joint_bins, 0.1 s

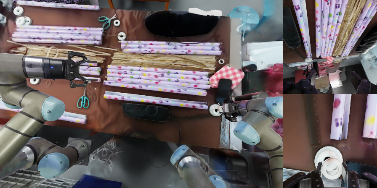R joints 52 -95 133 -128 -89 48, 376 -502 82, 1 2 -100, 100 8 2, 40. L joints 73 -97 121 -153 -136 57, 462 184 344, 22 -81 -55, 97 11 22, 70. Camera 309 -55 820, 15 7 -99, 11 -99 -5

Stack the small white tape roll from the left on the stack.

128 128 128 128 128 128 1 128 128 128 128 128 128 205
